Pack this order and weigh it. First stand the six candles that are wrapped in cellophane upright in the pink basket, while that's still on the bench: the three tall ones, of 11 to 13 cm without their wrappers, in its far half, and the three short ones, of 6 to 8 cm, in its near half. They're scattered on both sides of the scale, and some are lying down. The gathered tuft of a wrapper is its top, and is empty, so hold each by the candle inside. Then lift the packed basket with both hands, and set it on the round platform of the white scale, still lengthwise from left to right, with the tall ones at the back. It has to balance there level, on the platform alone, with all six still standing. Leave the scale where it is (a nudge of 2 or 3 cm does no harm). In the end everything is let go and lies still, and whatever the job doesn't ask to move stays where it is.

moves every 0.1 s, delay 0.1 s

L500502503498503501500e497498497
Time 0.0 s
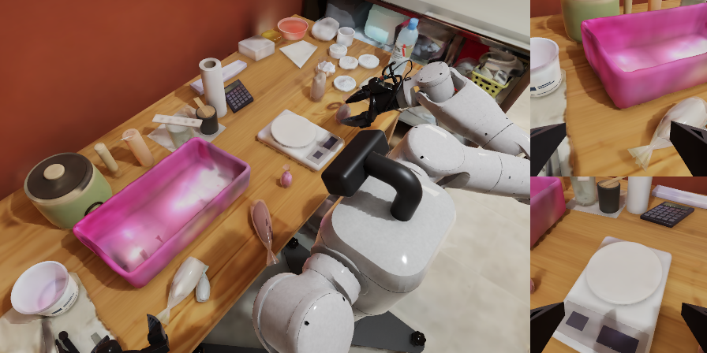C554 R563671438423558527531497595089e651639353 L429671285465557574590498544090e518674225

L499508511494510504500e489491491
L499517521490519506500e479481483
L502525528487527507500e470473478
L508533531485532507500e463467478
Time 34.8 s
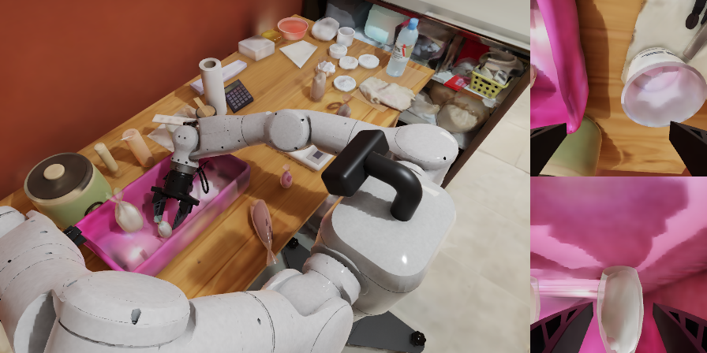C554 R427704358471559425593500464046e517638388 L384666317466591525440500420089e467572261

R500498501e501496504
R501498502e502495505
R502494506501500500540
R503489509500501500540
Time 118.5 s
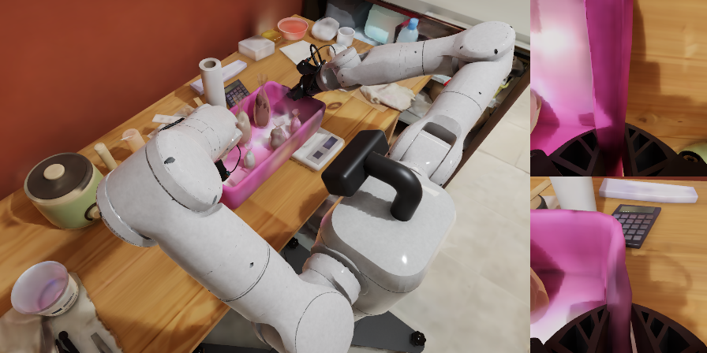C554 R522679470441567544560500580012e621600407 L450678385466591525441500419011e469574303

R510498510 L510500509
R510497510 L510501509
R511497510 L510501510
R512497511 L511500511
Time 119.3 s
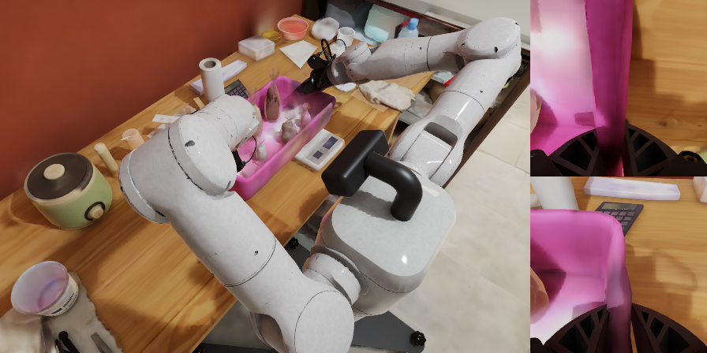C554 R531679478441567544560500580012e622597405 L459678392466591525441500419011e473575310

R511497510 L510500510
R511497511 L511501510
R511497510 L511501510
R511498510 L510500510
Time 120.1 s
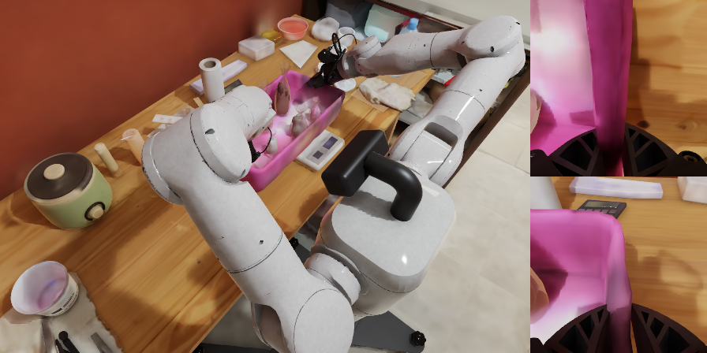C554 R540679485441567544560500580012e622596404 L468678400466591525441500420011e478576317

R511497510 L511501510
R511497510 L511501510
R511498509 L510501509
R510499509 L510501509
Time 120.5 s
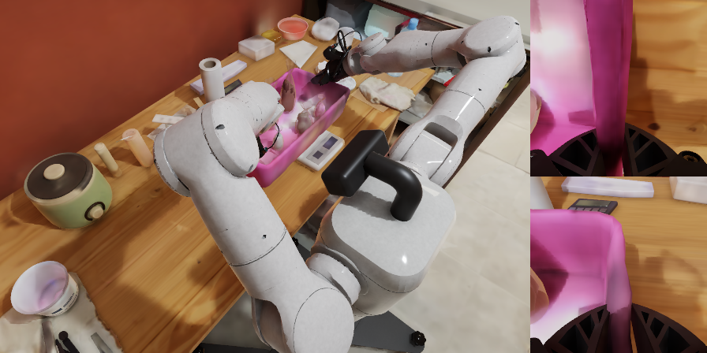C554 R545679489441567544560500580012e622596404 L473678404466591525441500420011e480578321

R511500510 L510502509
R511501510 L510503509
R511501510 L510504509
R511501510 L510503509
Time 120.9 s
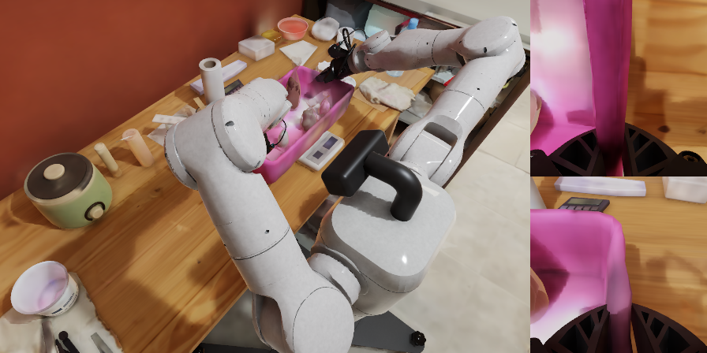C554 R549679492441567544560500580012e622596404 L477679407466591525441500420011e483579324

R508501508 L508502507
R508501507 L507503507
R509502508 L508504508e497510507
R509502508 L509505508e495512508
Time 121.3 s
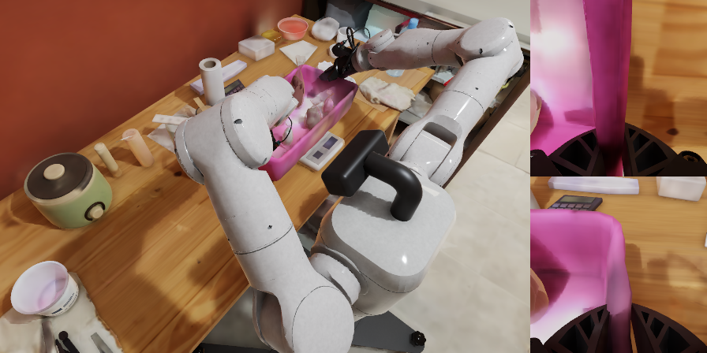C554 R553680496441567544560500580012e622597405 L481680410466591525441500420011e485581327

R509503508 L509506508
R507504506 L507506506
R505504504 L504506504
R503504502 L502506502
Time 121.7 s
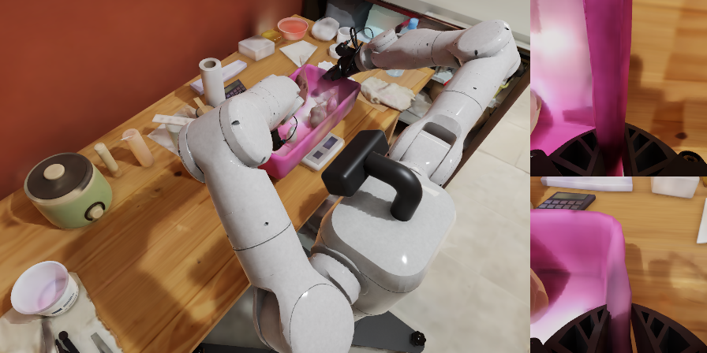C554 R556682498441567544560500580012e621599406 L485682413466591525441500420011e484585330

R501504502 L500506501e492509503
R500503501 L499505501e490510502
R500503500 L499505500
R499501500 L499504500
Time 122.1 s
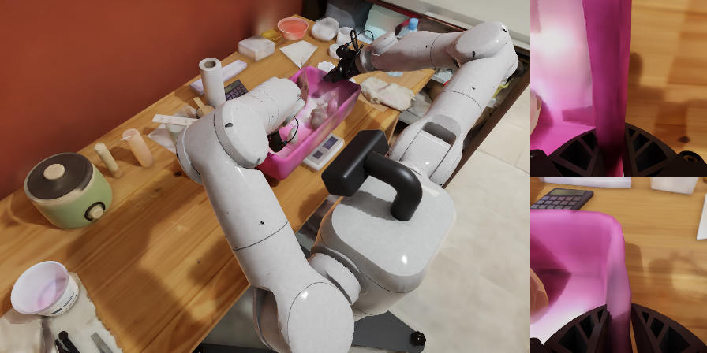C554 R557684499441567544560500580012e621600407 L485684413466591525440500420011e483587331

R499502500 L498503500
R499501500500499500539 L498503500500500500540
R499501500500499501539 L498503500500500500540e494505500
R499501498500499500528 L497503498499500500529e494505500
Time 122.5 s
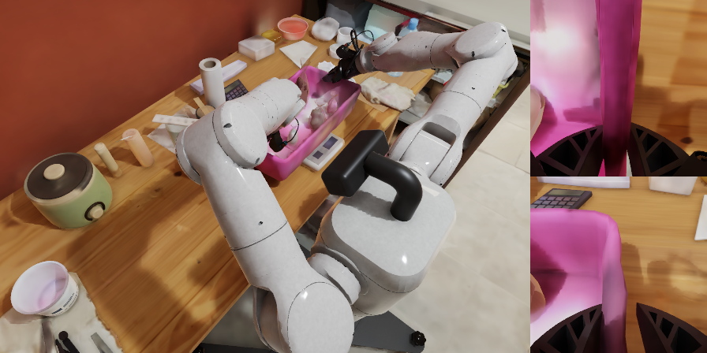C554 R557684500441567545560499580031e621601407 L486684414466590526440501420031e483587331

R498502496499499500509 L497504496498499500509
R498501497 L496504497
L497504498
L499502498
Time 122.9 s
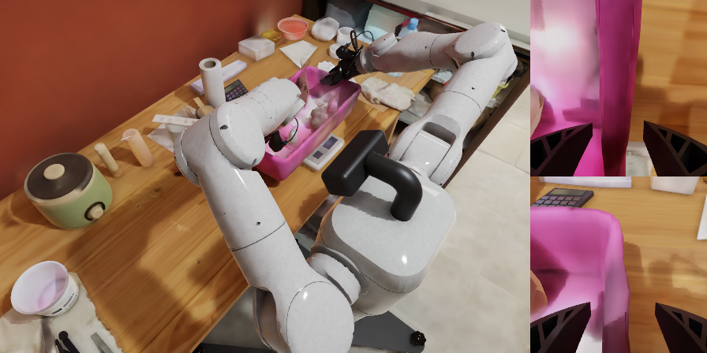C554 R557684499440567544560500580050e621601407 L485684414466591525441500419049e482588331

R503496498 L501496497
R506493496 L503491497
R508490495 L504487497
R509490494 L505486497
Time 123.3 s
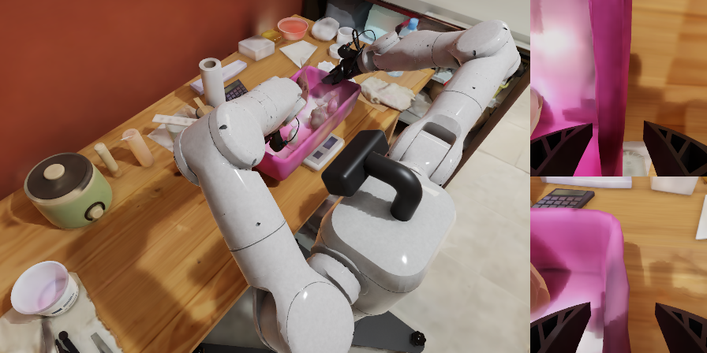C554 R558683498440567544559500580050e621599406 L486682413466591525441499419049e482587331

R509490494 L505486497
R509490493 L505486497e494497494
R508490493 L505486497e494498494
R509490494 L506487497
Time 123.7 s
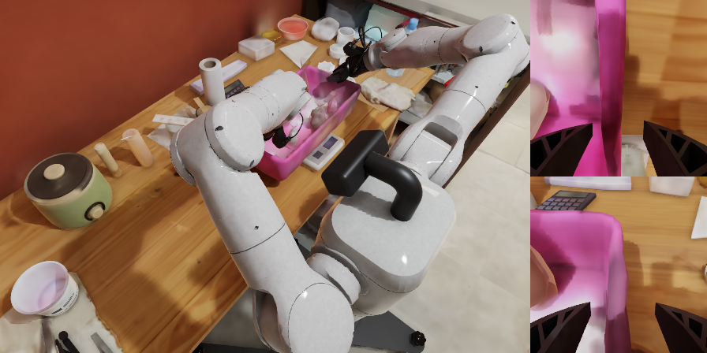C554 R562679495440567544559500581050e622594403 L488677411465591525441499420049e481585329

R508491494 L505488497
R504489497500500500540 L502486499501500500540
R501486499500500500540 L501485500501500500540
R500484500500500500525 L500484500500500500525
